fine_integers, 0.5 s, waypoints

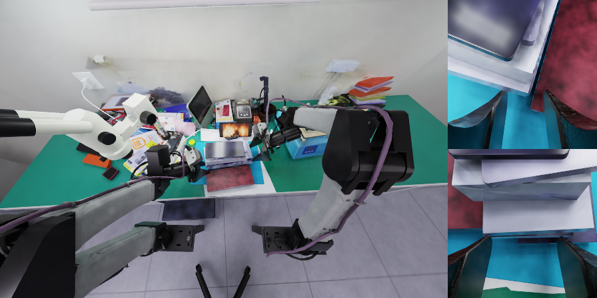R 329 -112 54, -14 86 -50, 99 14 -3, 67. L 258 97 47, 40 -83 -39, -90 -44 1, 38. Camera 56 2 562, 50 3 -87, 1 -100 -3
32901,-11239,5388,-14564,-16516,-8137,6716,25794,9690,4675,18835,-11660,12403,3763

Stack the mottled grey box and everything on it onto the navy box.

33601,-11684,4364,-14766,-16792,-8097,6640,26204,9786,4855,18736,-11788,12651,3718
